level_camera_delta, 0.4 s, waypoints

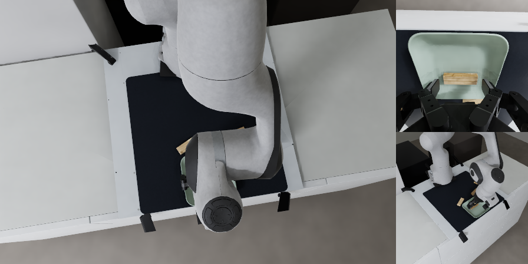R 13 912 136, -7 93 37, -99 0 -17, 75. Camera 944, -1 97 26, 100 1 0

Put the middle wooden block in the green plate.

R456487568484459494507
